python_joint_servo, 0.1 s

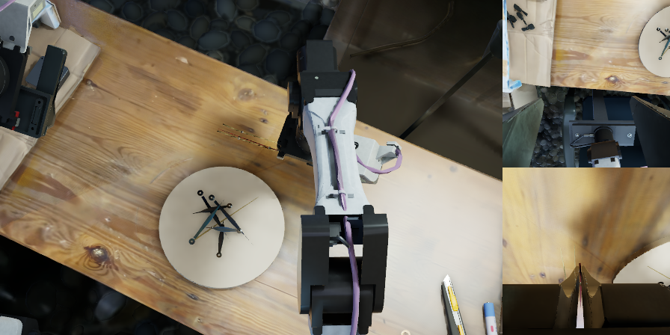R joints 21 138 117 -68 -1 111, 440 -22 35, 2 1 -100, -100 -1 -2, 2. L joints 12 85 111 -88 5 10, 271 279 327, 48 2 -87, 2 -100 -1, 87. Camera 20 -113 1111, 33 12 -94, 35 -94 0
right.servo_j([0.365, 2.411, 2.049, -1.191, -0.010, 1.929])
right.gripper.move(0.002)
left.servo_j([0.211, 1.476, 1.936, -1.528, 0.083, 0.176])
left.gripper.move(0.087)

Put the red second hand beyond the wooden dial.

right.servo_j([0.367, 2.445, 2.036, -1.185, -0.007, 1.931])
right.gripper.move(0.001)
